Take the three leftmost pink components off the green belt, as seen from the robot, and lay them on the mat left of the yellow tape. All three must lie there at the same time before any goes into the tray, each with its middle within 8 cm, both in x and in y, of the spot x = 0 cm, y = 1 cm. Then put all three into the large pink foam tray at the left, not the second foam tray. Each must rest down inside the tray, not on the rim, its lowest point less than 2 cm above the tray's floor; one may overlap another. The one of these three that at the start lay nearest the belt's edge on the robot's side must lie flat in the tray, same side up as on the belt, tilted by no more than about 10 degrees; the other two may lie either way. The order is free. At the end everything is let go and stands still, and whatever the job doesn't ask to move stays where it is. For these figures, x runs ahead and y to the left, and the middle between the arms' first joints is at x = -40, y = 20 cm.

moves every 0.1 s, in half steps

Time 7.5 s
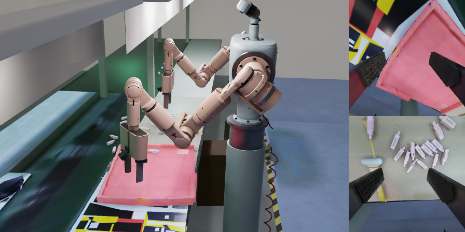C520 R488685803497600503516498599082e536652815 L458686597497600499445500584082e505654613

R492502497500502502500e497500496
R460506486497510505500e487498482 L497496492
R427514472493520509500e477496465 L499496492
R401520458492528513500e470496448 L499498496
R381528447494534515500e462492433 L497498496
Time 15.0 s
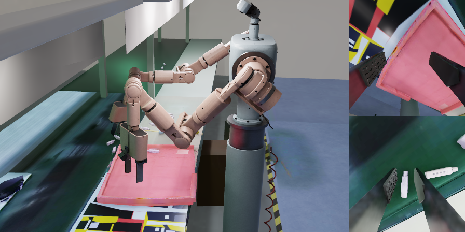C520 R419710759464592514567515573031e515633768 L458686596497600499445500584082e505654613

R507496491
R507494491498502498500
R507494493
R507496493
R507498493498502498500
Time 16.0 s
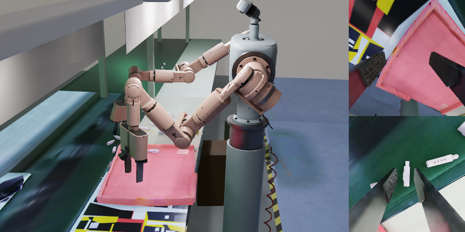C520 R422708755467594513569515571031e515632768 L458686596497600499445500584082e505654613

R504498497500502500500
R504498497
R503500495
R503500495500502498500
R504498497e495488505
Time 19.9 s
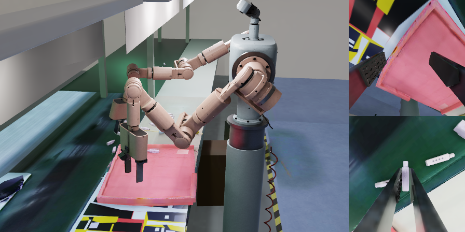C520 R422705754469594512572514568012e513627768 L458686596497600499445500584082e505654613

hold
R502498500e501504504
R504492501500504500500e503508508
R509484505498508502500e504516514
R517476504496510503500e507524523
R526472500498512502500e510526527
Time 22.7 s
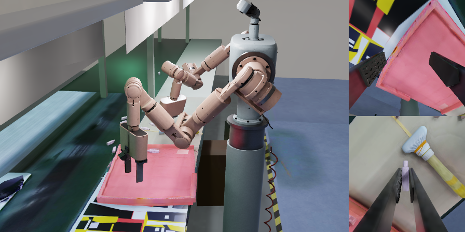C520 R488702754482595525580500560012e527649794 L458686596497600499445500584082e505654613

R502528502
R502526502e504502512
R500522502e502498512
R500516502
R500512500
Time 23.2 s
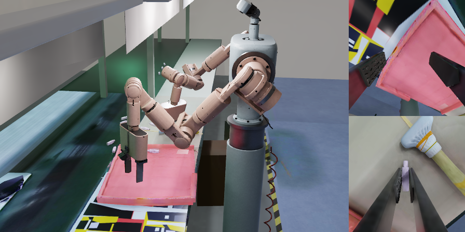C520 R488708754482595525580500560012e529650795 L458686596497600499445500584082e505654613

R500510500
R500508500
R502506500500500500520
R502502502500500500520
R500500502500500500507
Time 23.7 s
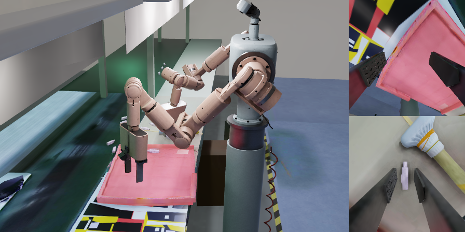C520 R488709754482595525580500560031e529650795 L458686596497600499445500584082e505654613

hold
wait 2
R502488500
R500476500
R498476500
R500476498e485480506
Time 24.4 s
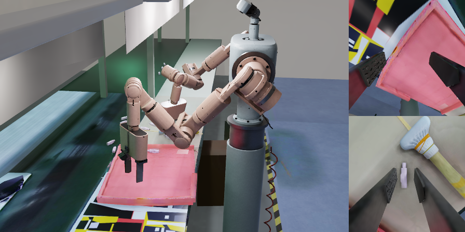C520 R488706755482595525580499560031e528649795 L458686596497600499445500584082e505654613

R500472500e485478506
R498472502
R498486500
hold
hold
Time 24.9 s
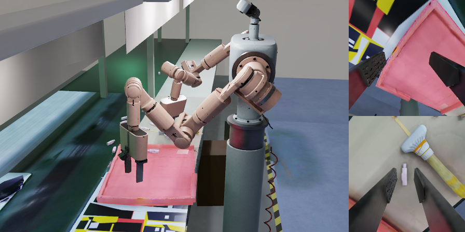C520 R488702755482595525580499560031e526646796 L458686596497600499445500584082e505654613

hold
R493500495496502501500e500500500
R471502480488510502500e497500494
R440502464479520505500e494498487
R412498452469528507500e493496481
R389496447461536508500e490496473
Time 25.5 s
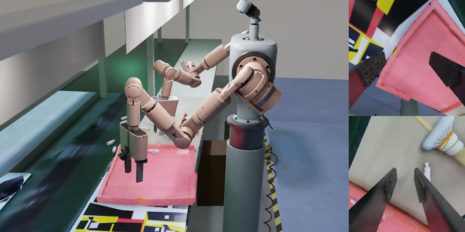C520 R473701747481598510589513544031e524646793 L458686596497600499445500584082e505654613

R371494450457544508500e487494469
R362492457453548507500e485490468
R360492470451550507500e485490470
R366496481452550505500e487490469
R378502494454550503500e487488469
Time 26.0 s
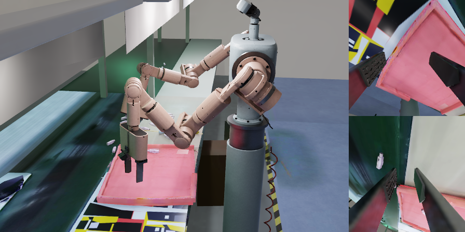C520 R437700739472593478596527492031e521643786 L458686596497600499445500584082e505654613

R395508501458548502500e488490475
R414514504464542501500e491490479
R436516505472534500500e491492483
R456514504480524499500e494494487
R476508501488514500500e497496490
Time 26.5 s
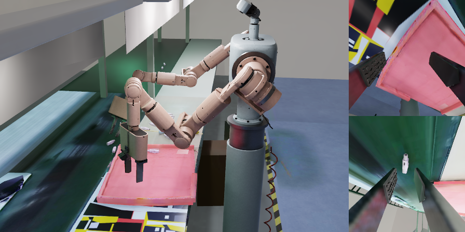C520 R418704740462585464587520455031e519641781 L458686596497600499445500584082e505654613

R492504499494506499500e499500496
hold
hold
hold
hold
R497510494502502498500
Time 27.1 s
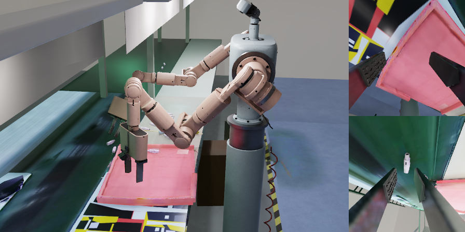C520 R418704740461585464586519453031e519641780 L458686596497600499445500584082e505654613

R494520489503506495500
R494516489501506496500
R495514491
R493516493
R493516493
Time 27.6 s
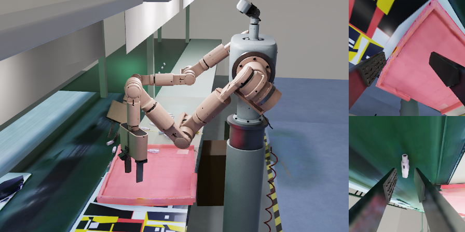C520 R416709738462586466585518450031e517637777 L458686596497600499445500584082e505654613

R495512493
R495510495
R495508497
R497506496
R500504498500500500477
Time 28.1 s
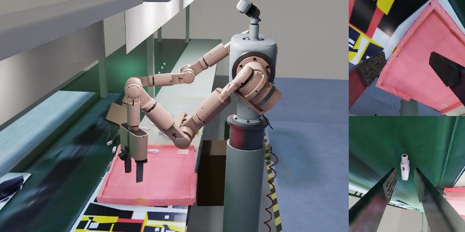C520 R415711737462586466585518450023e516635776 L458686596497600499445500584082e505654613

R500500500500500500477
R500500500500500500493
hold
hold
hold
R500488500
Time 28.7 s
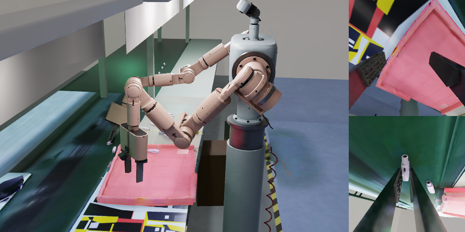C520 R415711737462586466585517450012e516635776 L458686596497600499445500584082e505654613

R500476500
R498470500
R498472500
R500476500
R500488500
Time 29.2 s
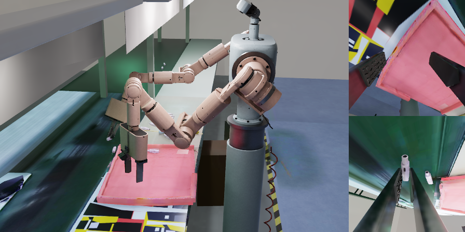C520 R415705735462586465585518451012e515635776 L458686596497600499445500584082e505654613

hold
hold
hold
R504498499502496500500e498498502
R515492494502486500500e500498512
R534484487504472501500e502502526
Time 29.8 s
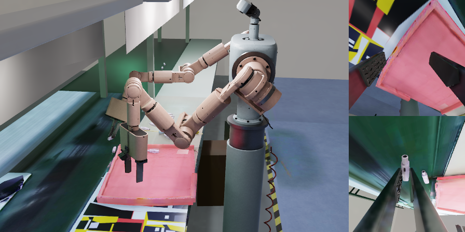C520 R418703734465586464589518458012e516635778 L458686596497600499445500584082e505654613

R558484479504460501500e505508538
R583488476506448497500e507506546
R612494476507440495500e507504551
R638498478507434491500e512506557
R662510489506430487500e513504559
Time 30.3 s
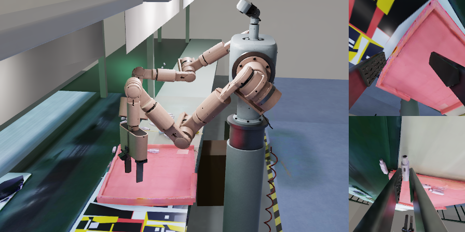C520 R447701727492589455598515512012e518636790 L458686596497600499445500584082e505654613

R674512501504430483500e515502560
R676512517501436480500e514500557
R657510526501446480500e513500549
R623506527502458484500e511498535
R574502520501476490500e507498521
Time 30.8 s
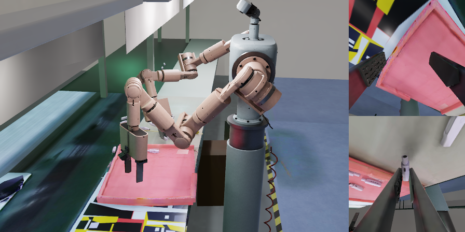C520 R486703731528588461581500558012e521636801 L458686596497600499445500584082e505654613

R525500508499492496500e503500510
R505500503
hold
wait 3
R500512500
R500524500
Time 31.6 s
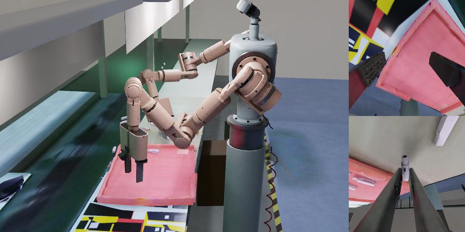C520 R488704732529587461580500560012e521636803 L458686596497600499445500584082e505654613

R498528498
R500522500
R502514500
R502512500
R500510500
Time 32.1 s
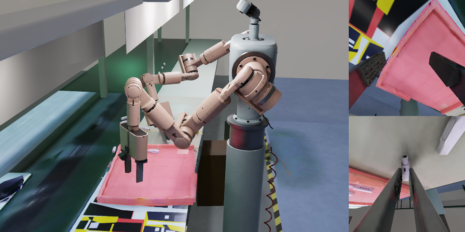C520 R488708733529587461580500560012e522638802 L458686596497600499445500584082e505654613

R500504500500500500520
R500500500500500500520
R500500500500500500507
hold
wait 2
R500488500
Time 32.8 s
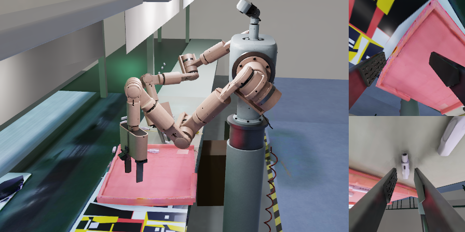C520 R488709733529587461580500560031e522638802 L458686596497600499445500584082e505654613

R500476500
R500476500
R498476500500500500540
R498472500500500500540
R498470500500500500515
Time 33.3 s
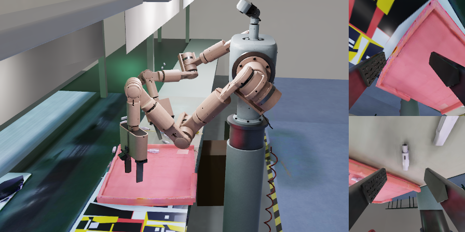C520 R488703732530587461580499560071e521636802 L458686596497600499445500584082e505654613

R500472500
R500482500
R498492500
hold
hold
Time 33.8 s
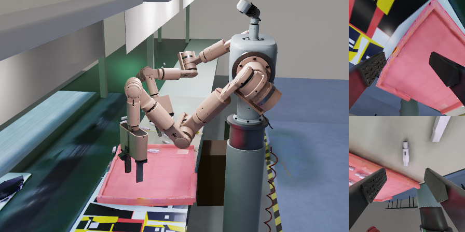C520 R488699732530587461580500560071e520635802 L458686596497600499445500584082e505654613

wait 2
R496502499500500502500e500502500
R483504494499498508500e499502492
R466508487500494514500e495504482
R449510481501492520500e494504471
R434510475501492524500e493504463
R424510475502490530500e492506457
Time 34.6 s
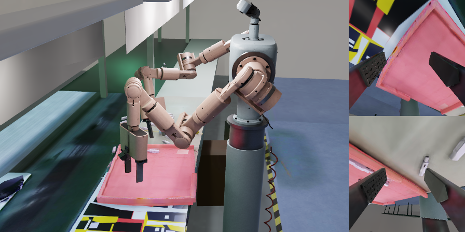C520 R474701729516592464575513565071e519635796 L458686596497600499445500584082e505654613

R415508472505488534500e493506451
R407506471507486533500e492504443
R405504471509484535500e493502436
R405500473511482537500e495504436
R408496477513480534500e496502434
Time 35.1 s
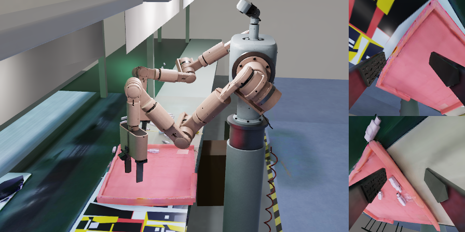C520 R449702723489595472556529578071e517636781 L458686596497600499445500584082e505654613

R412494480515480532500e498500432
R420492481517480532500e502500433
R429492484520480529500e505498435
R439492487522478525500e505494435
R450492487524478523500e507492436
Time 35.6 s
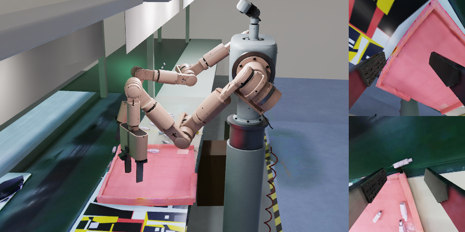C520 R429700721467593486530525592071e518635764 L458686596497600499445500584082e505654613

R458494488523478519500e507492440
R466494489522478515500e508490444
R474492490522480513500e509490450
R480494489520480511500e510492456
R486496490517482508500e509492462
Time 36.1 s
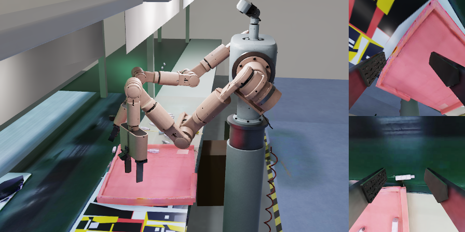C520 R420699719456590498508507599071e520633752 L458686596497600499445500584082e505654613

R491498491515486506500e506492471
R493498491511490504500e505494479
R497498494506494501500e504496487
Re501500496
hold
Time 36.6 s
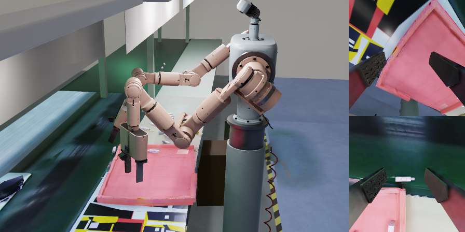C520 R420699718455589501502500600071e521632747 L458686596497600499445500584082e505654613

hold
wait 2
R500512500
R500524500
R500530498
R500528498
